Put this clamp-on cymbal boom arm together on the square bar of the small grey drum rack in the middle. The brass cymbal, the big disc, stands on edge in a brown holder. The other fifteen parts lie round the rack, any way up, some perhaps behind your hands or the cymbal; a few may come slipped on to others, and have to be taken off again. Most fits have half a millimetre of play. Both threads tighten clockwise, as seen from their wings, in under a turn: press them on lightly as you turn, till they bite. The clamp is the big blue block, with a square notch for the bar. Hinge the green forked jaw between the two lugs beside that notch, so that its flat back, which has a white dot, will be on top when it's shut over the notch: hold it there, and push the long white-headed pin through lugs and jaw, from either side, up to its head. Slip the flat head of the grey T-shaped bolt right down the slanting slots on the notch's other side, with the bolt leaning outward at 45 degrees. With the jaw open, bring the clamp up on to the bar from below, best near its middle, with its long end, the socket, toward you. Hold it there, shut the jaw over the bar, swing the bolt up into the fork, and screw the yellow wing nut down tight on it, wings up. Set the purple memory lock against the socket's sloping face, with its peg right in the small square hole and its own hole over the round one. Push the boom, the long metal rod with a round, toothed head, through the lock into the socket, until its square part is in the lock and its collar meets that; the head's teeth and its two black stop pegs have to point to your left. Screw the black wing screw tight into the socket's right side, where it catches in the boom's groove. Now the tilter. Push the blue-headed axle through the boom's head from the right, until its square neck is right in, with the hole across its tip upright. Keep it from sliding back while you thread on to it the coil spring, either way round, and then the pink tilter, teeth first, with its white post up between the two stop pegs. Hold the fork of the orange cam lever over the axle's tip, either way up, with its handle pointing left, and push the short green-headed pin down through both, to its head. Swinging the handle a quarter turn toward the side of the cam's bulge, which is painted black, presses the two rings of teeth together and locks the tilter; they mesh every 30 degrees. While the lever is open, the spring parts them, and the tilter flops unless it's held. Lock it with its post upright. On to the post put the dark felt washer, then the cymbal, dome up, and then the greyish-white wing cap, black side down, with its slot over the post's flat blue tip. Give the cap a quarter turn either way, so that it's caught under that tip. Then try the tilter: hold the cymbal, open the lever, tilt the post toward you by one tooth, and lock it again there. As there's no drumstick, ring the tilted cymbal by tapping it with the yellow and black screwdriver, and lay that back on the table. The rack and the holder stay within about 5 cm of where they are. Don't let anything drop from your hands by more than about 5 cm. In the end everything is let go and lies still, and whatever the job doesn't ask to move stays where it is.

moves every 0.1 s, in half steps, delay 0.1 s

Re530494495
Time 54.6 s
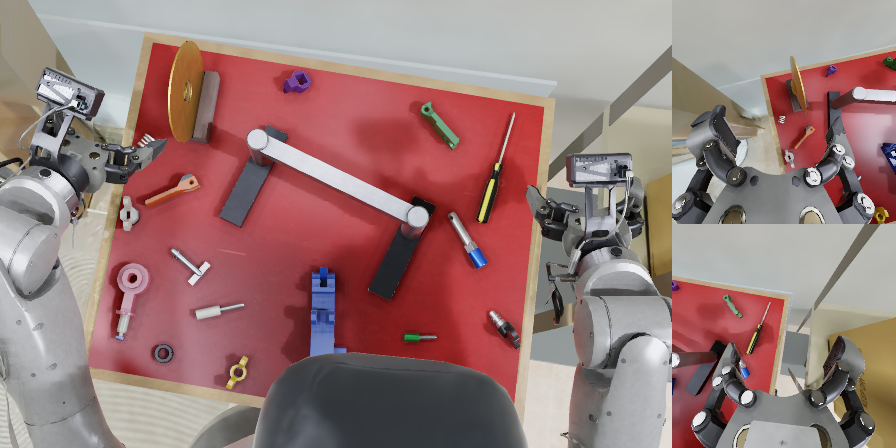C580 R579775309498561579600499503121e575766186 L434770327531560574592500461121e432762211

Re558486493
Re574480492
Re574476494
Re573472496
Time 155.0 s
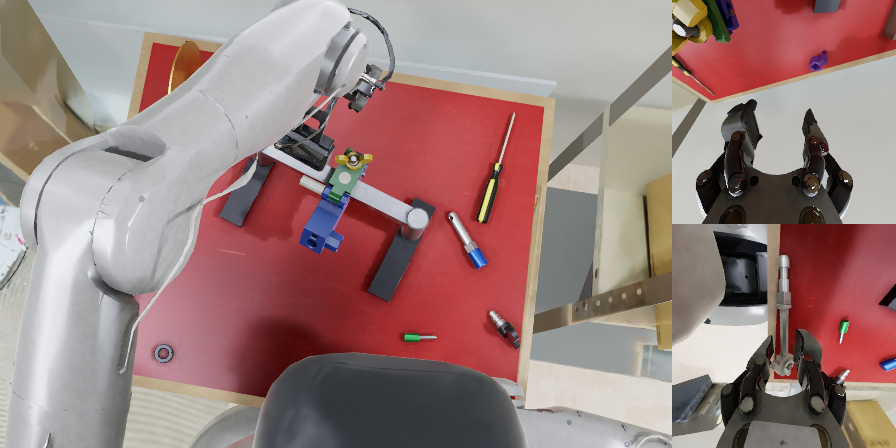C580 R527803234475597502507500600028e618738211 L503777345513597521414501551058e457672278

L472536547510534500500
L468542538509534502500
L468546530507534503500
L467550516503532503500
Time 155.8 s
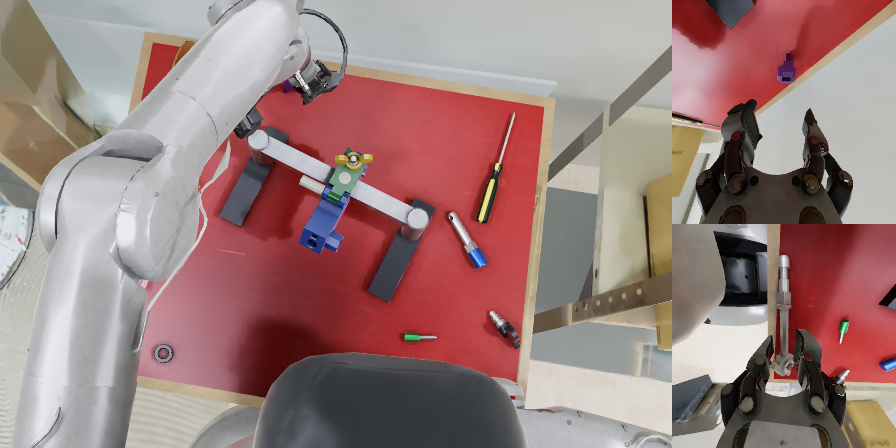C580 R527803234475597502507500600028e618738211 L493795353521596518445496583058e455688281

L493516506502508502500
L492520502500508502500
L497516503500506500500
L499510506502506500500
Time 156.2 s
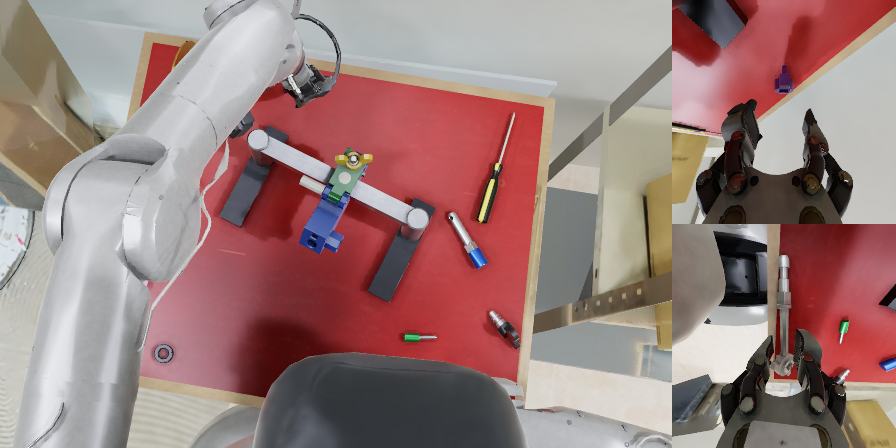C580 R527803234475597502507500600028e618738211 L491799353521596517449496586058e455692281

L497510505
L497508505502504502500
L497508505500506502500
L499506506
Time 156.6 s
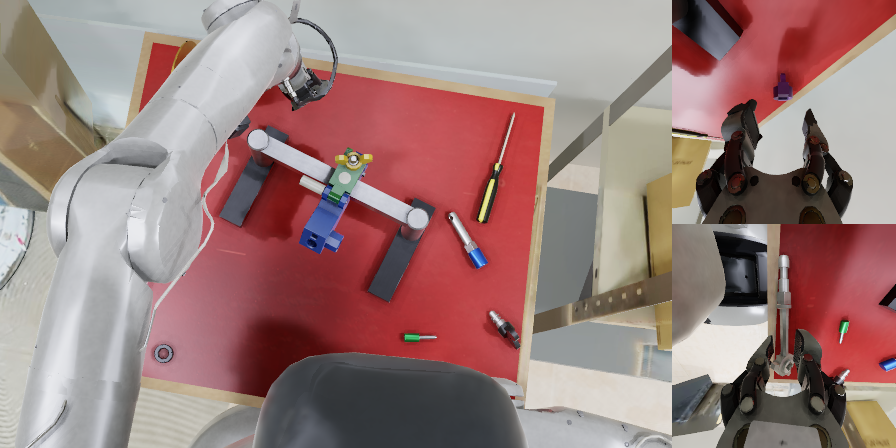C580 R527803234475597502507500600028e618738211 L490802353521596516452496588058e455694281

L499502506
L501498504
L503494505
L503494505
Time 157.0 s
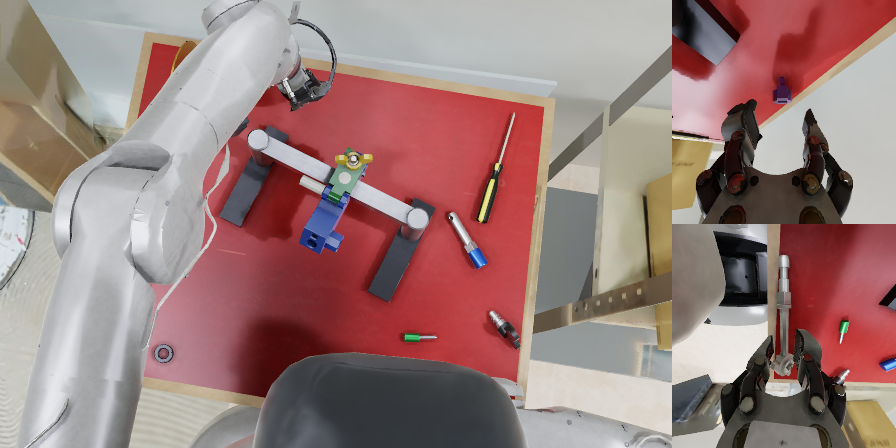C580 R527803234475597502507500600028e618738211 L490803353521596516453496588058e455696281

L503494505
L501494506
L501494506
L501496504
L501496504
L501496504
L501496504
L501496504
L501496504
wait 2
R500510500 L502508502500500500484
R500520500 L502518502500498500484
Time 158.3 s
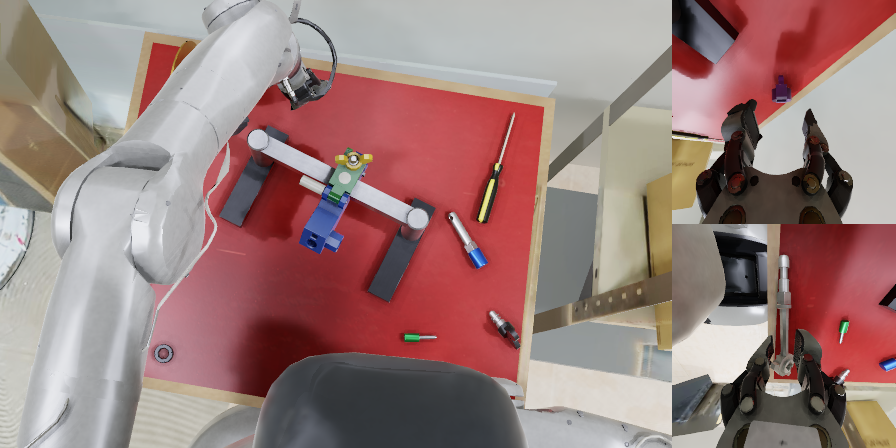C580 R527803234475597502507500600028e618738211 L490803354521596516453495588055e455697281

R500516500 L501518496500498500490
R498514498 L501518496
R498516500e501494512 L500516500
R498518498e501492514 L500518500
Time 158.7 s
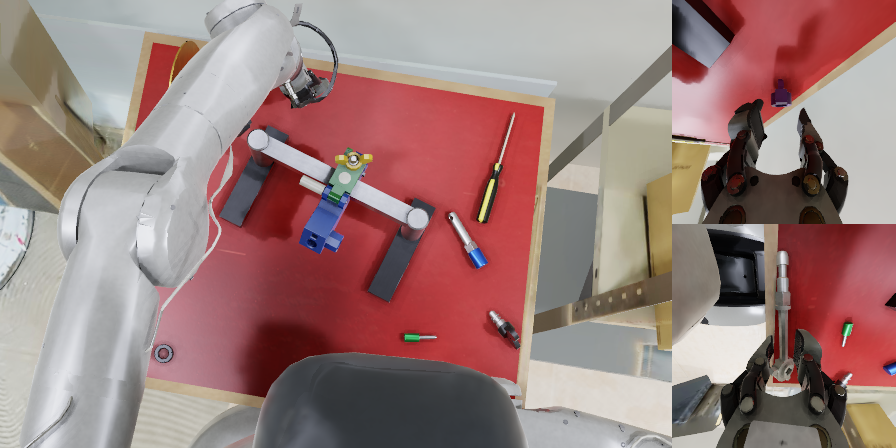C580 R527807234475597502507500600028e618739211 L490806354521596517452495588043e456699280

R500508502 L500512498
R500508502 L500510498
R498512502 L500512498
R500514502 L500516498
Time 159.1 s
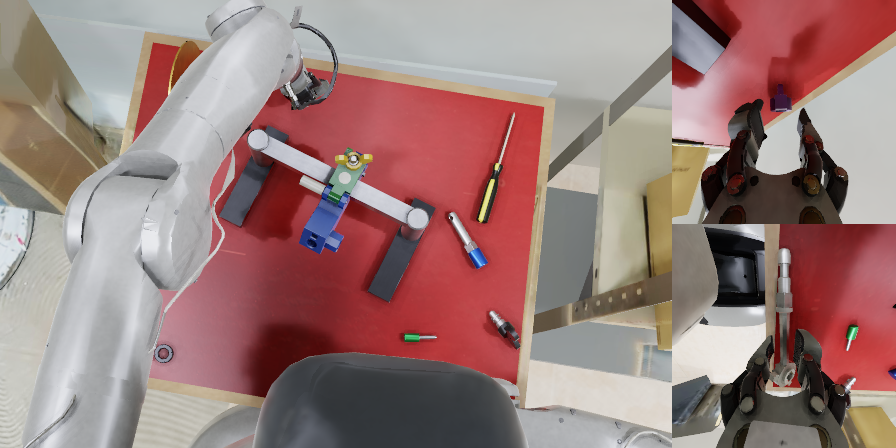C580 R527809234475597502507500600028e618738213 L490808354521596517452495588043e456702280

R498512498 L500516498
R498506500 L500510498
Re500496508 L500504498
Re502494508
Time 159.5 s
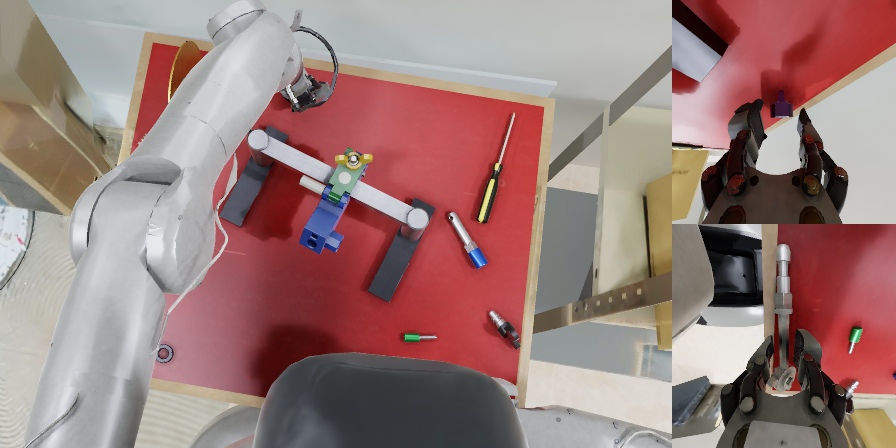C580 R527811234475597502507500600028e618738213 L491810354521596517452495588043e456705279

hold
hold
hold
hold
R500500500498502500471 L500500498498498500460
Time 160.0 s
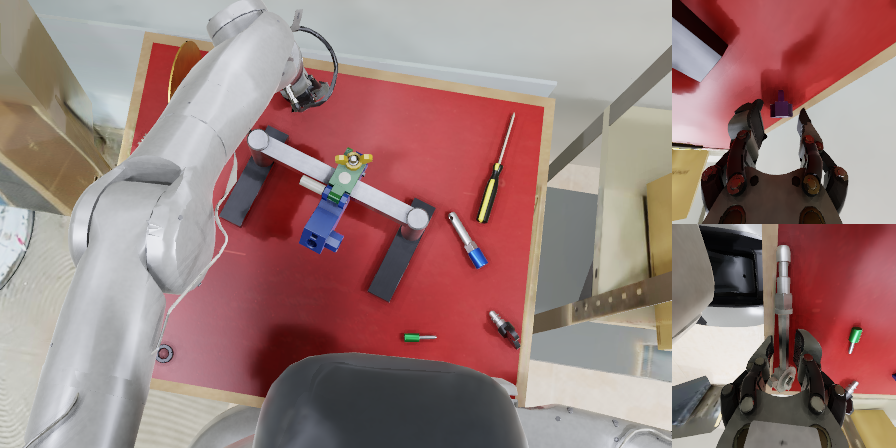C580 R527811234475597502507500600028e618738214 L490810354521596517452495588043e456705279

R500500500500502500471 L500500498498498500460
R500500502500500500483 L502500500500500498471
R500500500500500500487 L504500499500500498473
R498500500500500500487 L502500500500500500473
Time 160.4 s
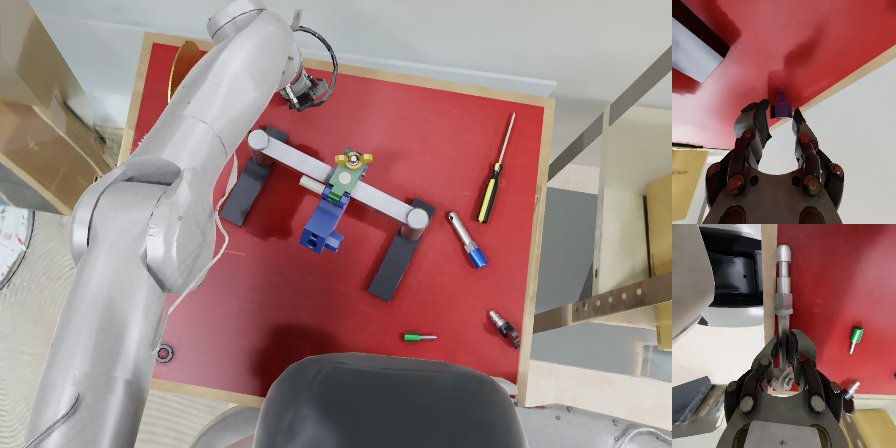C580 R527811234475597501508501600013e618738214 L490810353521596516452495588028e457705279

R498500502500500500487 L500500500500500500473
hold
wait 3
R500476500 L502470498
R500452500 L501442496500498498490
